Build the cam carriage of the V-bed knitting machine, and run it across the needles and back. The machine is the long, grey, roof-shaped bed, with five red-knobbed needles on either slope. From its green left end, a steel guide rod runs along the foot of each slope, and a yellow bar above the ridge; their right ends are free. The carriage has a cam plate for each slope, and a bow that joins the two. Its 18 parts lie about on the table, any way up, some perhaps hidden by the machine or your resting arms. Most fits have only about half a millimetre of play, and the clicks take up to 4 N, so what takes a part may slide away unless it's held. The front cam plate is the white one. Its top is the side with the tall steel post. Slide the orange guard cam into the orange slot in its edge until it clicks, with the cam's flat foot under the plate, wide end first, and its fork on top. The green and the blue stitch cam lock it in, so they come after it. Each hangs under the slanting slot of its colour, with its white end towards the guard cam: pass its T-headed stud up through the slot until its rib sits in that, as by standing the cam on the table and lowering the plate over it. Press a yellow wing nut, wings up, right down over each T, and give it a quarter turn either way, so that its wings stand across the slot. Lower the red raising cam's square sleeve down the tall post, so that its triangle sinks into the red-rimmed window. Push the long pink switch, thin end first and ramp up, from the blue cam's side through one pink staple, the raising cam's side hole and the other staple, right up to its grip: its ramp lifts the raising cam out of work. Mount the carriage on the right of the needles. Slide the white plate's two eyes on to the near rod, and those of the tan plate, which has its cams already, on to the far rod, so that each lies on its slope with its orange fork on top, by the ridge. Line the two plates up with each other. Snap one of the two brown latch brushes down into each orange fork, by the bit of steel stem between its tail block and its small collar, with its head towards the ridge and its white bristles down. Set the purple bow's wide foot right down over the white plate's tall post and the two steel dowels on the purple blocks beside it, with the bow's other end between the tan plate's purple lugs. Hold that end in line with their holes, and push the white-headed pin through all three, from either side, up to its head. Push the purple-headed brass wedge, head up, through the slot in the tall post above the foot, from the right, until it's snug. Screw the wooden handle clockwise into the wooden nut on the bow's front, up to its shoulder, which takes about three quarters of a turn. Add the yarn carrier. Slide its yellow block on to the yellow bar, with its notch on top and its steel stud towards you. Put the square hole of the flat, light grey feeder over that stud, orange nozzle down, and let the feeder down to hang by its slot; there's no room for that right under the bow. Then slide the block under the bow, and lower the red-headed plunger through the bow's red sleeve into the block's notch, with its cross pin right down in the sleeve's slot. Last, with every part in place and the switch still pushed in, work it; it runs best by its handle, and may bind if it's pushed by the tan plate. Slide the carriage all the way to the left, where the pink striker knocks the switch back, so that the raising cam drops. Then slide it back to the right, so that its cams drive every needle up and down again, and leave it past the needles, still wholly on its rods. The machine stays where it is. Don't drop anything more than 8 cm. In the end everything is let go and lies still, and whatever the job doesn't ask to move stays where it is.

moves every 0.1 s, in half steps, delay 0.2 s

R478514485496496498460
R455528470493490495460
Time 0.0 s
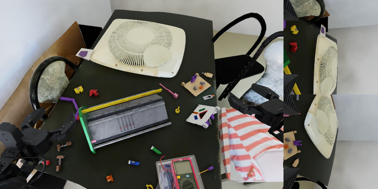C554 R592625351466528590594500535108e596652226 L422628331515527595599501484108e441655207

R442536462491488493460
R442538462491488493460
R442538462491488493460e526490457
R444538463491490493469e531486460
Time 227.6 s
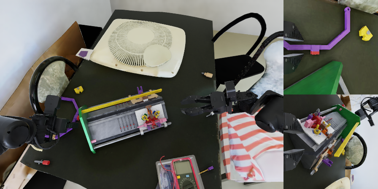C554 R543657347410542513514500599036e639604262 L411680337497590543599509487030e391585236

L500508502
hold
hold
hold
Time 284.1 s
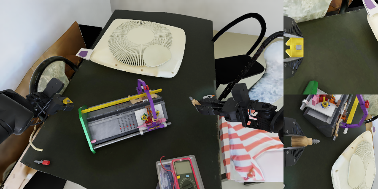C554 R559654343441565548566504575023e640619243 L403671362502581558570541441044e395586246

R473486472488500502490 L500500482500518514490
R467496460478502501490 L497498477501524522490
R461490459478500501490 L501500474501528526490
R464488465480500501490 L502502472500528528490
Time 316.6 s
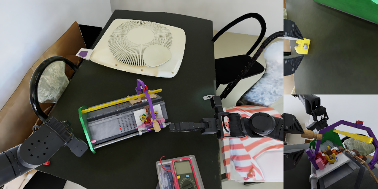C554 R527657321401516497514593533035e638596269 L403673329463581545441516421034e391581235

R527520530531482482500 L493492511498474471500
R528520532529482481500e488500513 L493492511498474471500
R532518534529482479500e488500515 L493494509498474471500
R534516537529482479500 L493494509498474471500e499510496
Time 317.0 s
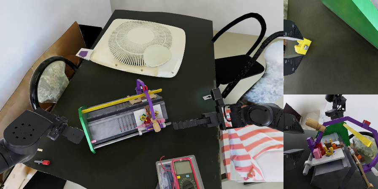C554 R533662325405528490519583552035e636595272 L402672330472588537459524412033e390581235

R536514537527480479500 L493496509498472471500e499512496
R537512539527480479500 L493496507498472469500
R541514539525480479500 L493496507498474469500
R543512542523480477500 L491496509498474471500
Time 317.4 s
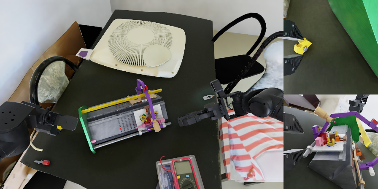C554 R541666332412545484522567571035e633594276 L402672331485594531483528406033e390582235

R545510546523478477500 L491496509498474471500
R545508546523478477500 L493496509498474471500
R546508548523478477500 L495496509498474471500
R547506546523478477500 L495496509498474471500
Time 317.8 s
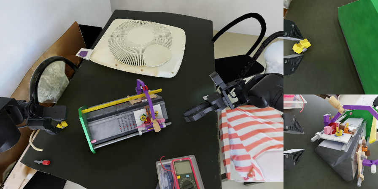C554 R552669341426564479519549585035e629590281 L400671332503596527510526404033e391583236

R546506548521478474500 L495496509498474471500
R548506548521478474500 L495496509498474471500
R546506550521478474500e475500521 L495496509498474471500
R548506548519478474500e475502519 L493496507496474471500
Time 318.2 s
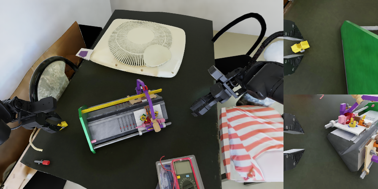C554 R563672350443580480511532594035e624588285 L400671333518595526534519408033e391584236

R542506548517478476500 L495496507496474471500
R544508548517478474500 L495498509498474471500
R544506548518478472500 L495498507498474471500
R543506546518476472500 L495498505496474471500
